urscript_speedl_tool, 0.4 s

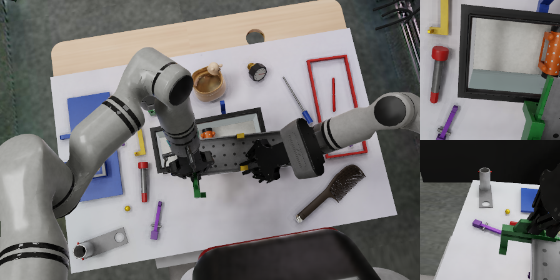R 80 837 93, -68 71 -21, -31 -2 95, 13. L -32 833 77, 10 94 -34, 96 0 29, 9. Camera 984, 0 98 18, 100 0 0

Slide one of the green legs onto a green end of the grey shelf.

speedl(in_tool([0.000, 0.002, 0.000, -0.01, 0.00, 0.00]), a=5) # right
rq_move(255) # right
speedl(in_tool([0.013, 0.002, -0.005, 0.00, 0.01, 0.00]), a=5) # left
rq_move(255) # left
